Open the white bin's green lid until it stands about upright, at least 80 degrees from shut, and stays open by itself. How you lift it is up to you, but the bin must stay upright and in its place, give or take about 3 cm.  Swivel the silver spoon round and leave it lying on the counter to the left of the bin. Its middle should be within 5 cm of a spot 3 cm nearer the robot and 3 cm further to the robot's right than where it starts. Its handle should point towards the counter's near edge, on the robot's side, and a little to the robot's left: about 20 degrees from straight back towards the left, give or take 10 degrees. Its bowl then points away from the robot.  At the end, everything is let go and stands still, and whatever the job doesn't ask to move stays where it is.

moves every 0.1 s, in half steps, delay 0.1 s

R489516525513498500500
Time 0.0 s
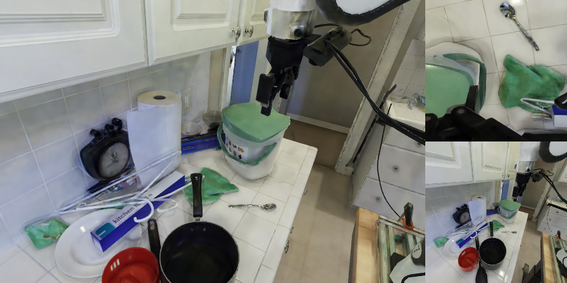C529 R544552388508598519438520424083e645474324

R480534547527496499500
R480536549527496499500
R476548556534496499500
R475550565538496500500
R480540555534496501500
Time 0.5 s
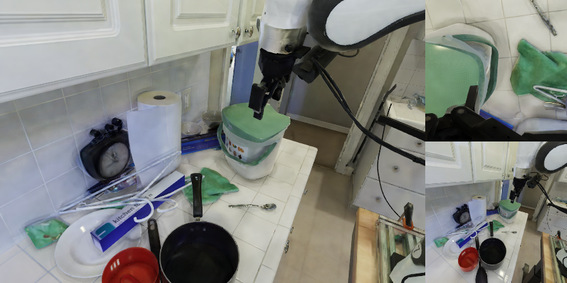C529 R539557397508593535441533426083e642474325

R479544557534496501500
R475546565539496502500
R480536555532496502500
R477544558534496501500
R473546564537494503500
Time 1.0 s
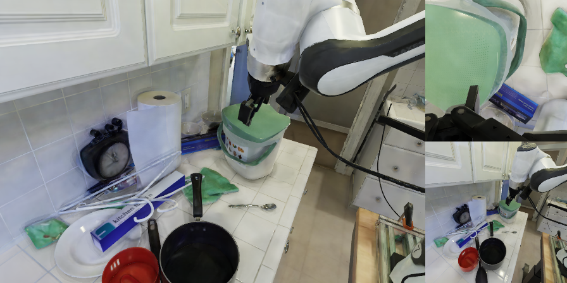C529 R535565407507584554443548433083e636474328

R476536554530496503500
R474544555532494502500
R470546563537494503500
R475538551530494503500
R472546556530494503500
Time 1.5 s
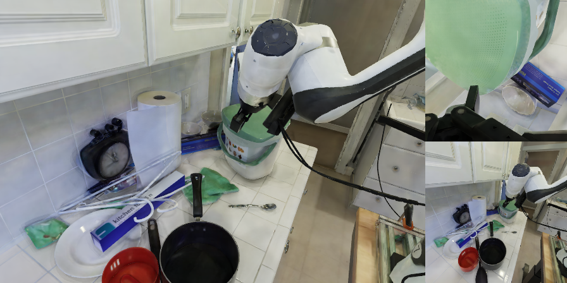C529 R531573418504569572446562444083e628474334

R468546563535494503500
R469534554529496505500
R468538561533496504500
R464536569537496503500
R467526559532498502500
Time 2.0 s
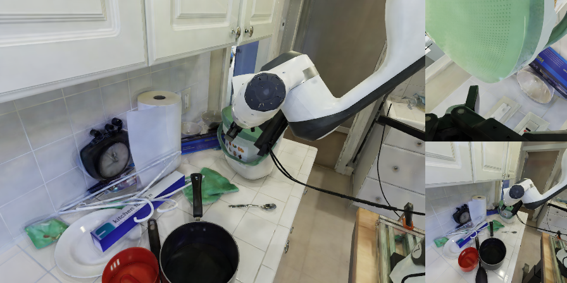C529 R528581428500553585448572455083e619477342

R467534566532496502500
R468530568535496503500
R470526563533496504500
R475526559524498503500
R480520555516500503500
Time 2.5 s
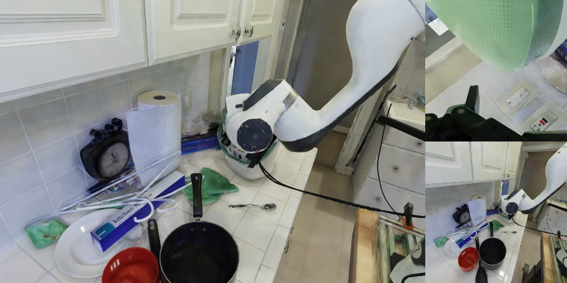C529 R525587438498536593449580468083e610482351

R483512550511500503500
R487504544509500503500
R489502537507500502500
R492500532507500502500
R493500530507500502500
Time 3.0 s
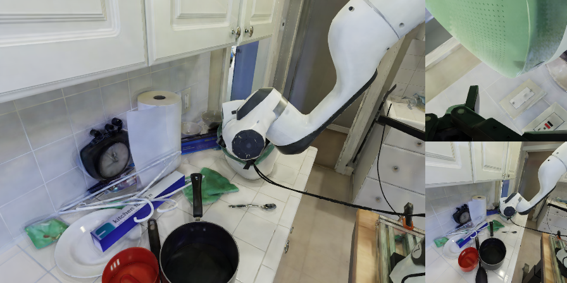C529 R523590444498533594449581470083e605485356

R493502530507500502500
R493502530505500503500
R494502525
R494500521
R495498516
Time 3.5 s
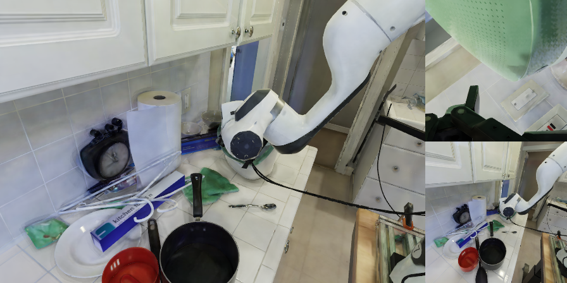C529 R523591447498532595449581471083e604486358

R496496512
R496494512
R497496509
R498496507
R498496507
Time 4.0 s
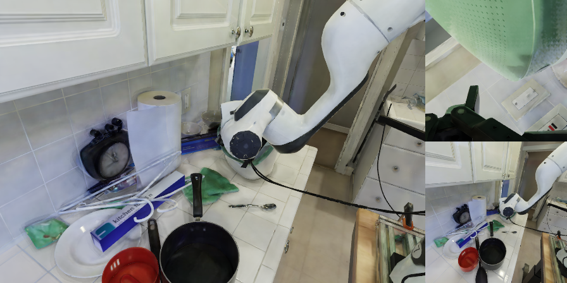C529 R522591448497531595448581472083e604487358

R498496507
R498496507
R498496507
R498498507
R500498506
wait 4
R510502505
R518504511
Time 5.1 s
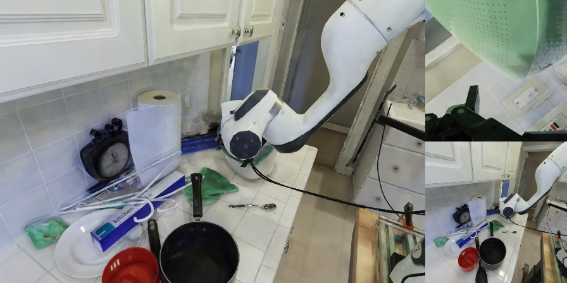C529 R522591449497531595448581472083e604487359

R523506513
R527506510
R525506504
R525506500
R520506496
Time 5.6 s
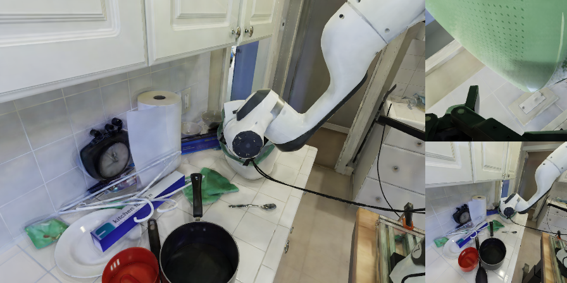C529 R525591452498529596448581474083e604487360

R522504497
R524504496
R522502495
R516502492
R513500489
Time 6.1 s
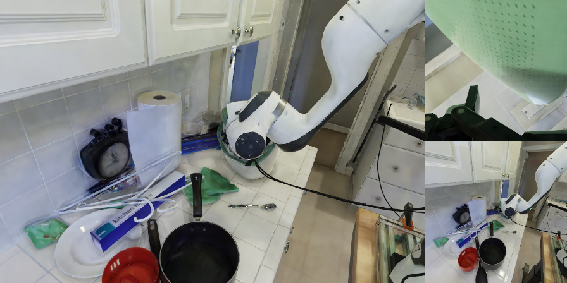C529 R528592454498529596448581475083e605487360

R511498488
R511498488
R511498488
R511498488
R509496489
R508494491
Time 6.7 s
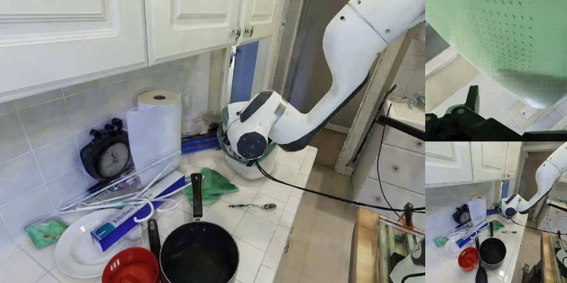C529 R528593453498530595448581473083e605487360

R506494494
R503496497
hold
hold
hold
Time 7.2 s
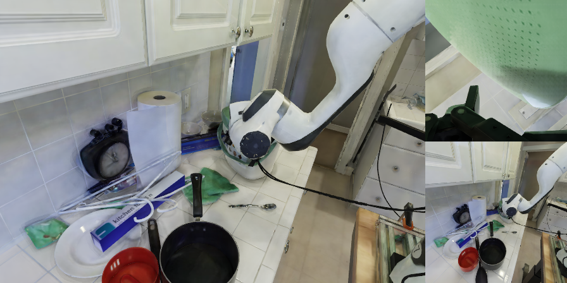C529 R529592452497530595448581473083e607485358

R500486500
R500472500
R499454498
R501442497
R506422498497502499500
R512406498496504499500
R526386502494504502500
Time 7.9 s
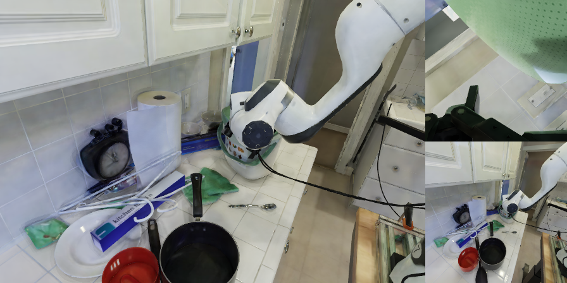C529 R527581453495530595446579473083e611482354

R537370505493504504500
R554366510492504507500
R563366513492506507500
R575376515489508506500
R582386517487510504500
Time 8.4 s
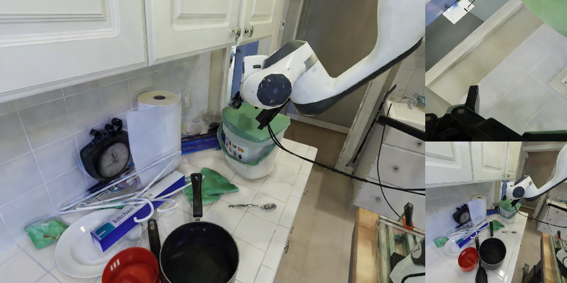C529 R535557457495532595440574472083e624476343

R587404522477520501500
R590418525470528497500
R585434527465530495500
R575444528464528493500
R558458529470524493500
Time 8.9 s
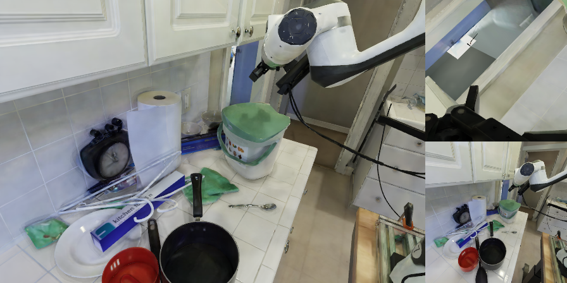C529 R552540461509546588433568471083e633474335

R559470533470524491500
R559478533470524491500
R557482532470522491500
R535488524477516493500
R526496521481512494500
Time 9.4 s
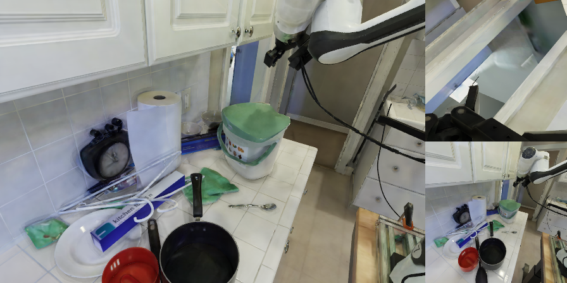C529 R565533466522558579430565471083e635473334

R521502518481510494500
R521506518481510494500
R519506519481508494500
R513506519484506495500
R508506516484506495500
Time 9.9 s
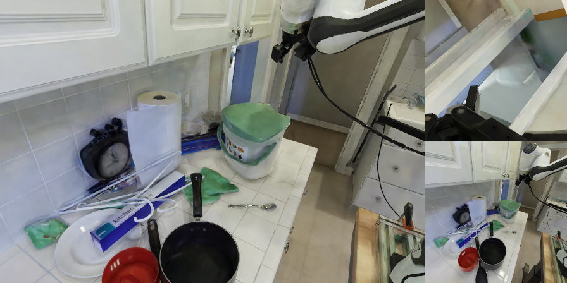C529 R571532469526562574429564471083e636473335

R505508515484506495500
R504508513485506494500
R504508513485504494500
R502508512486504496500
R497508509486502496500
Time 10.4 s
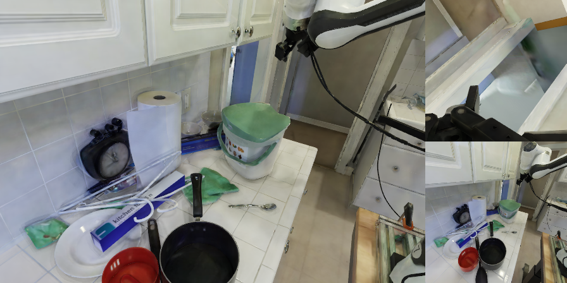C529 R575531470529564571429564471083e635474336

R492510507488502496500
R487510506488500496500
R487512504490500495500
R487512504490500495500
R487512504491500497500
R487510504491500497500
R487510504491500497500
R487510504491500497500
R487510504491500497500
R487510504491500497500
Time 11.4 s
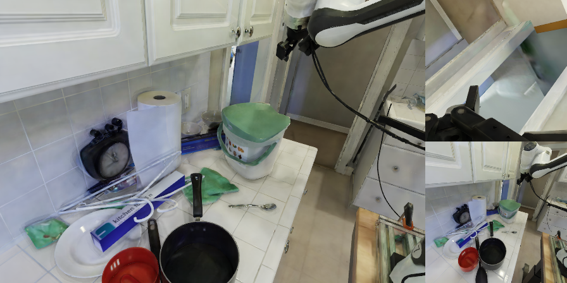C529 R575531471529565571429564471083e635474336

R489508504491502497500
R489506504492502496500
R490504501
R494502500
R495500497
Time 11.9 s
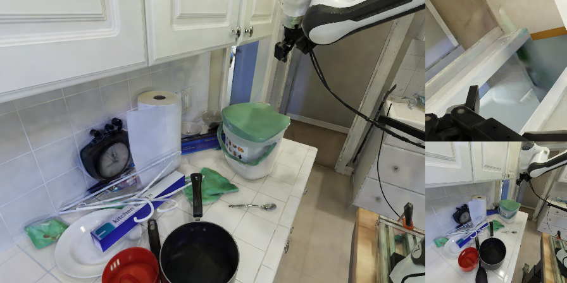C529 R574532472530567568429564469083e633474338

R497500497
R496500495
R498500494
R498500494
R498500494
R496500495
R496500495
R496500495
R499500496
hold
R482518478504496499500
R467534463507494496500
R455552445508492493500
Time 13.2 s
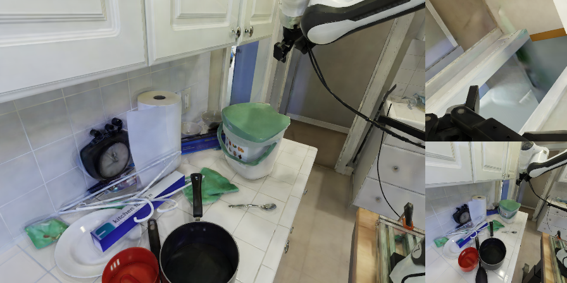C529 R572534470530567568430564467083e633474338

R465546452511494494500
R469550449513494494500
R470548449515494495500
R466554442515492495500
R474542452513494496500
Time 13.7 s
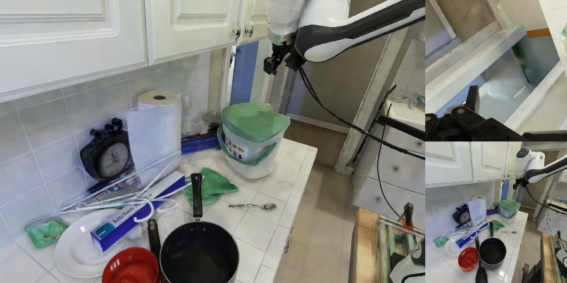C529 R563543461529563572435568466083e632474338

R473544450513494496500
R471546451515494495500
R465554444517492494500
R472544454513494496500
R472546452513494496500
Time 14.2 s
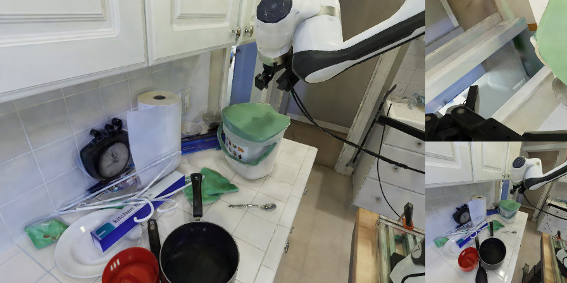C529 R556552452528559576440572466083e630474337

R469546451515492495500
R463552445517492494500
R470544455514494498500
R469546456514492498500
R465548457514492498500
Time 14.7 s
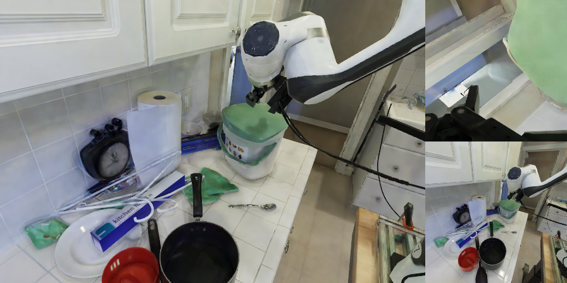C529 R549560443527554580444576467083e626475338

R459554452515490495500
R468546460514492498500
R463552470514492498500
R458558480513494500500
R450566483512494498500
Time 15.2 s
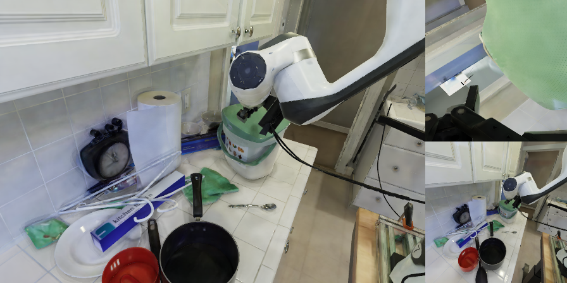C529 R542570436525550583448579468083e620476342

R456552489511494501500
R451552510509496501500
R447554532509498503500
R445556545508498504500
R452550541508498504500
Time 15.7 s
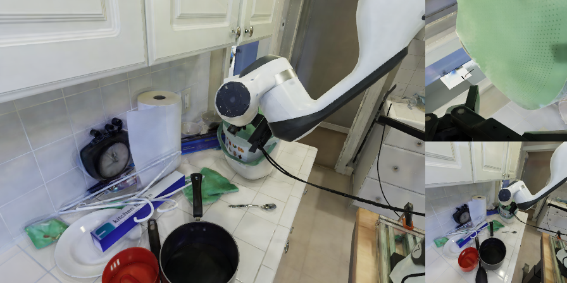C529 R534580436524547585450581469083e612480348

R458546544506500504500
R463536542506500504500
R466528538506498504500
R470522535508498504500
R474520530508498504500
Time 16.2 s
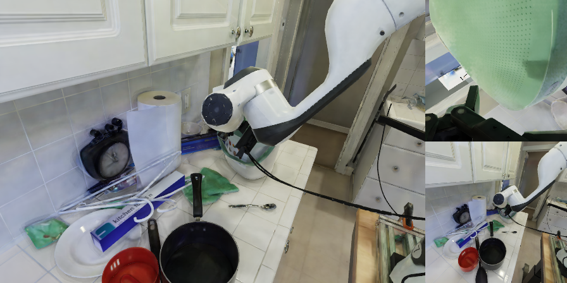C529 R529588442525548584450581469083e604485356

R479516526508498504500
R482514521508498504500
R483510520508498504500
R483510518506498506500
R483510518506498506500
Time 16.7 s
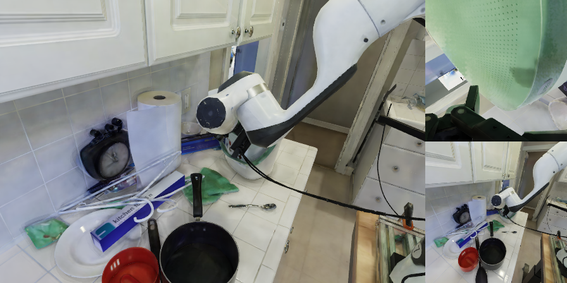C529 R527591445525548584450581469083e601488359

R484506516506496504500
R487504513508496504500
R490502509508496504500
R492500507506496504500
R493498504506496504500
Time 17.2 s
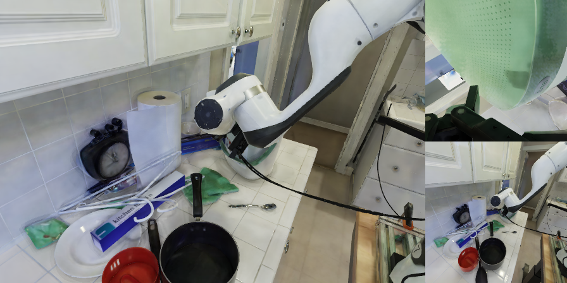C529 R526592447525547584450581469083e600489360

R493496504506496504500
R493498504506496504500
R493498504506496504500
R493498504506496504500
R493498504506496504500
R493498504506496504500
R495500504506498504500
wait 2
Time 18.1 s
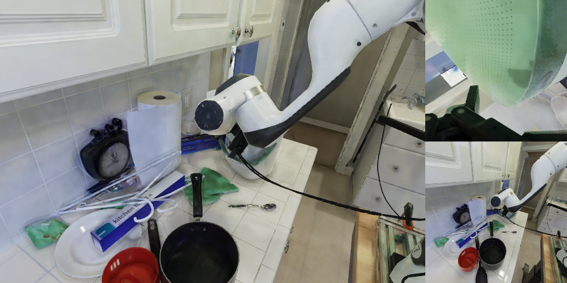C529 R525592448524546586449581471083e600490360

hold
hold
hold
hold
hold
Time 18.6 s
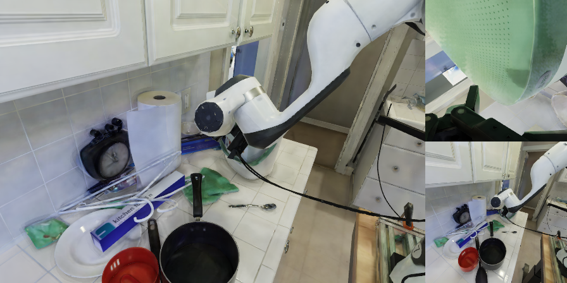C529 R525592448524545586449581472083e600490360

hold
R511504503498496501500
R519506506500494500500
R526506508500494500500
R530502509500494500500
R530498507
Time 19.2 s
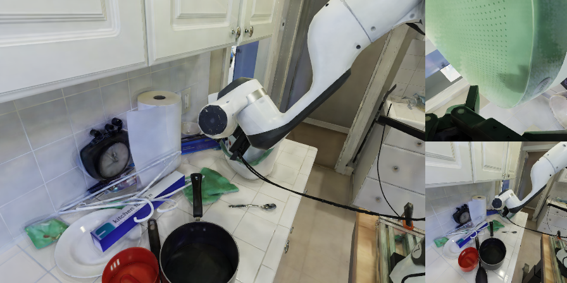C529 R526594449521545587450581470083e600490360

R530492507498494501500
R524488503
R527488504
R527486504500496500500
R522488503
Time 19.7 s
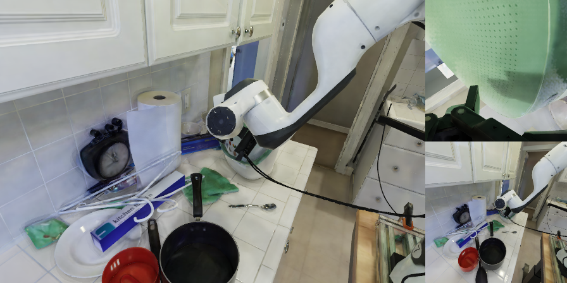C529 R529595451519545587451581469083e602489360

R519488500
R514488498
R511488496
R510488499
R510488499
R510488499
R510490499
R510490499
R509490497
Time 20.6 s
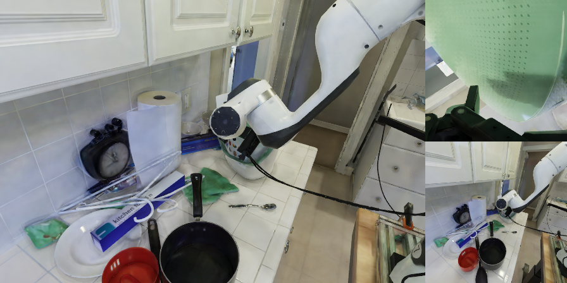C529 R530594451519545587451581469083e602488360

R509492497
R508492497
R508492497
R506494498
R506494498
R506494498
R506494498
R506494498
R506494498
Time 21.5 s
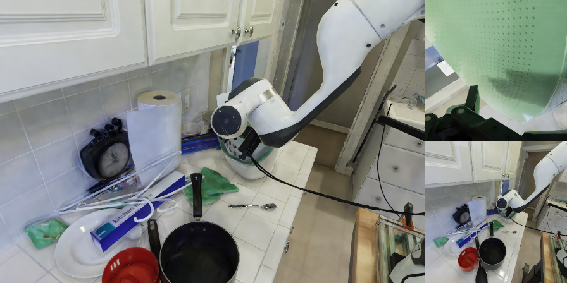C529 R531594451519545587451581468083e603487359

R506496498
R503496497
R499498498
hold
hold
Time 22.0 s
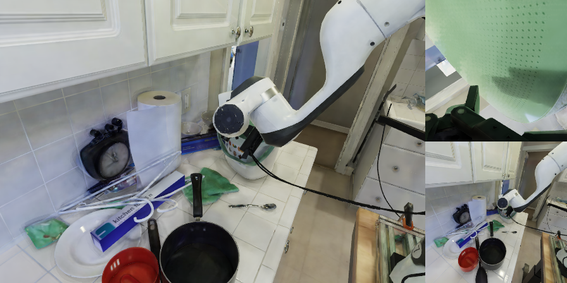C529 R531593451518545587451581468083e604487359

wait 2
R501498502
R503494503
R503482503
R503472503
R503452501501496502500
R503434501503494501500
R508404504506486506500
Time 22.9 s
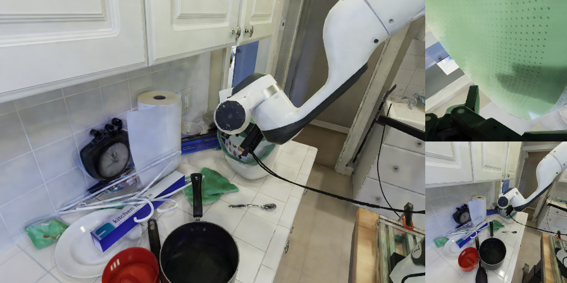C529 R531589451516545588449580468083e607484356

R514380504510480511500
R528360510514474516500
R544348513518472522500
R565348519511482520500
R581354522504494518500
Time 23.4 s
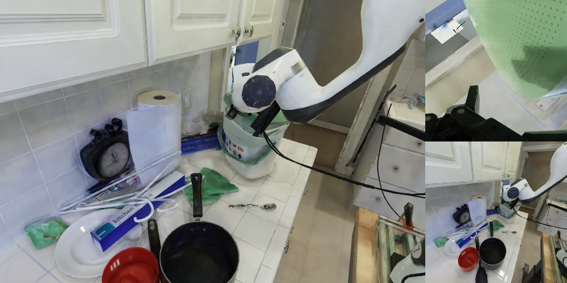C529 R532566453497540592445576465083e620478347

R591366527493508511500
R595376532485518505500
R603394538475528500500
R605408543467534496500
R598428548466532494500
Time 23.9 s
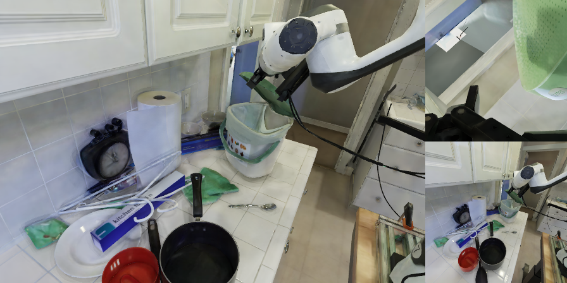C529 R550544459505547588437570466083e633474335

R588442549468530494500
R576460546470526493500
R552476536477518493500
R544486532481514494500
R537492528482512496500
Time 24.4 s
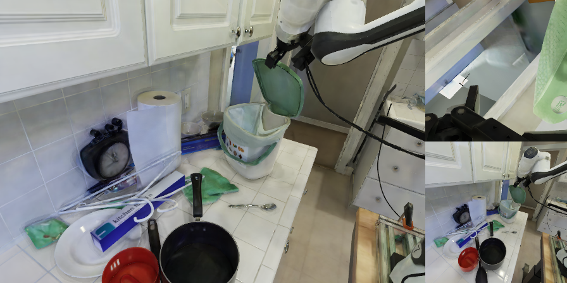C529 R565535466518559579433566466083e637473333

R535494529484512495500
R530494528484510497500
R523496526486510496500
R518498523486508496500
R513498521486508496500
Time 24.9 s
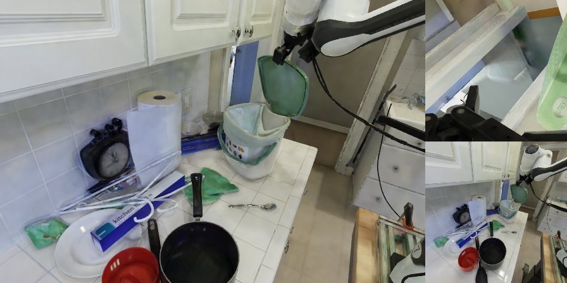C529 R571533468522563575432565466083e637473334

R511498522486506496500
R511498522488506496500
R509498522489506497500
R504500520491504497500
R499500517491504499500
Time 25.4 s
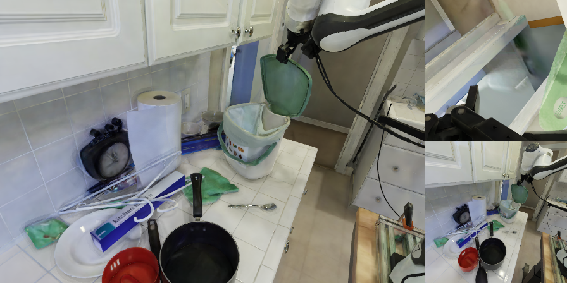C529 R575533470525565572431564466083e637473334

R494500515491502499500
R494502513491502499500
R494502513491502499500
R494502513493502498500
R494502513492502496500
R494502513492502496500
R494502513492502496500
R492502513493502498500
R492502513493502498500
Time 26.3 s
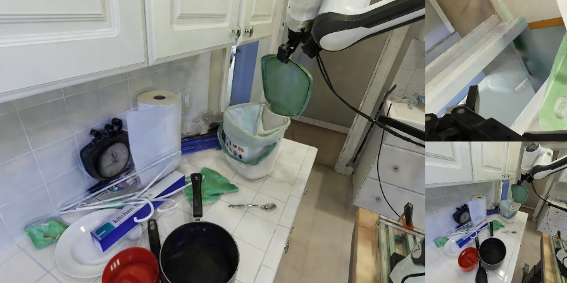C529 R575533470525565572431564466083e637473335

R491502511493502498500
R492502509493502498500
R494502506493502498500
R494502506
R492502507
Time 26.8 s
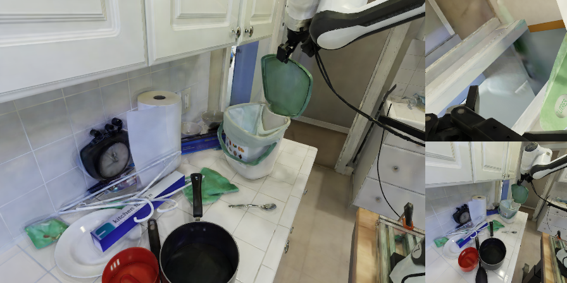C529 R575533471526565571432564466083e636473336

R492502507
R491502505
R493502504
R493502504
R493502504
R493502504
R493502504
R493502504
R492502503
R494502502
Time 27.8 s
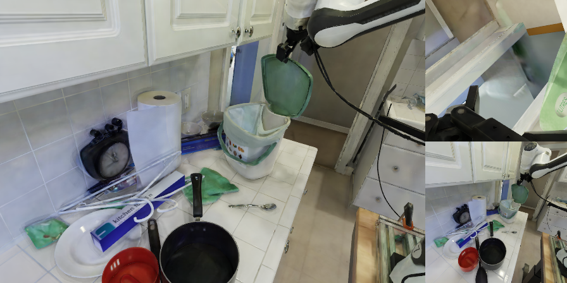C529 R574533472527567569432564465083e635474337

R496500499
hold
hold
hold
hold
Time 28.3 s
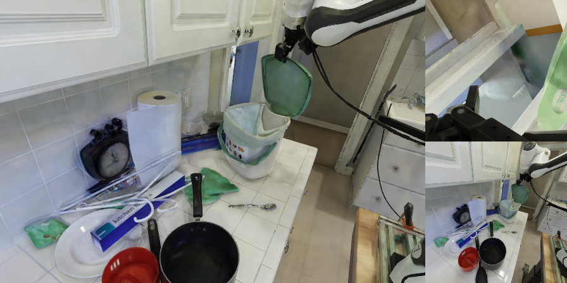C529 R574533472527567569432564465083e635474337

hold
R486494450500508513500
R469486401499518523500
R458500360497536543500
R457516337497550556500
R464544333495562563500
R473564341496570564500
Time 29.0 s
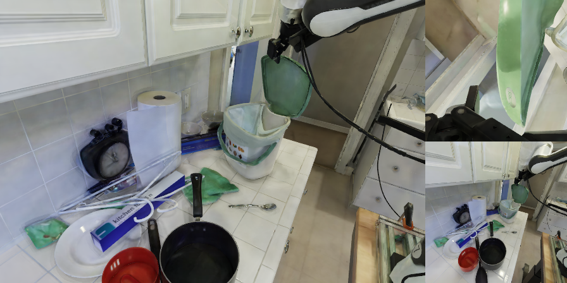C529 R564534451522576560412543478083e637473332

R477578348493576563500
R479584353492578559500
R480590357492582558500
R481594361490584554500
R482602369491588549500
